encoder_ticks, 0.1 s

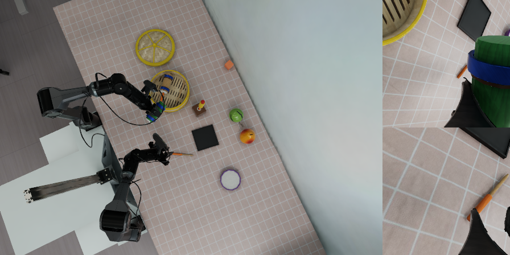R joints 58 111 -69 -49 51 66, 312 -26 75, 60 -13 -79, 28 -89 37, 29. L joints -7 86 -72 -34 59 -19, 343 151 219, 32 -53 -78, 30 -73 61, 38. Camera 407 -88 1199, 5 11 -99, 91 -42 0
2711,3306,1262,1488,2633,2805,29,1972,3022,1226,1656,2723,1831,38

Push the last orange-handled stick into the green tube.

2696,3338,1227,1531,2671,3046,28,1972,3022,1226,1656,2723,1831,32
